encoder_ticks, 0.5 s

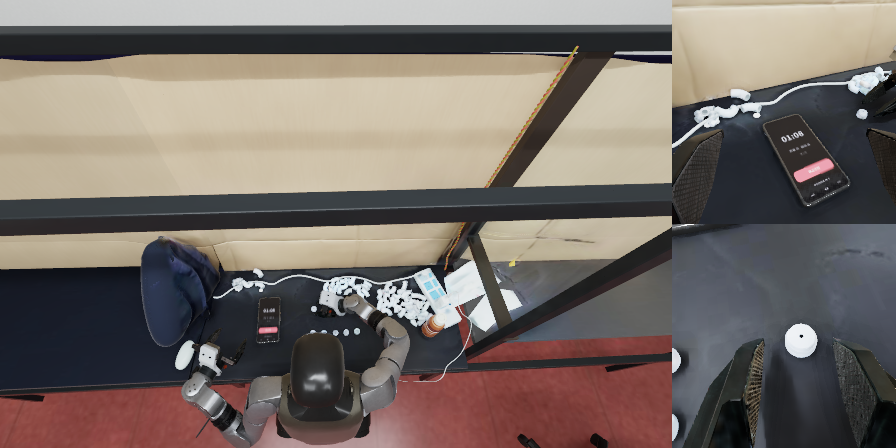R joints -59 -35 71 27 46 6 36, 300 20 26, 11 79 -60, 98 -17 -4, 37. L joints 15 17 73 -37 -21 44 -83, 168 273 184, 89 -38 -23, -39 -92 4, 82. Camera -81 -13 1233, 53 -3 -85, -1 -100 2
1378,1654,2851,2357,2575,2112,2458,37,2220,2247,2875,1621,1804,2548,1104,82

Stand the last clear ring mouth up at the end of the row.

1384,1730,2854,2476,2541,2055,2467,37,2220,2247,2875,1621,1804,2548,1104,82
